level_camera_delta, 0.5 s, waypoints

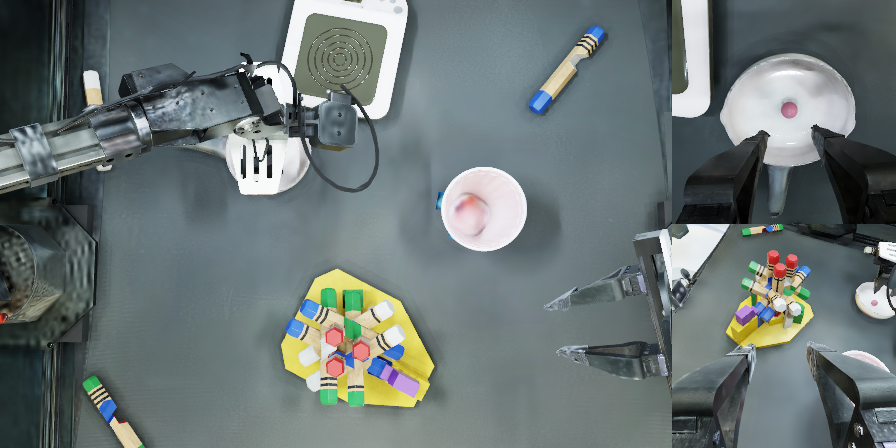R 183 623 -57, -86 47 -17, -24 -9 97, 37. L -138 807 158, -1 100 0, 1 0 -100, 32. Camera 863, -5 100 7, 100 6 0

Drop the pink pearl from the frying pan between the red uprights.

R509482504493508491501 L500497500500500499500
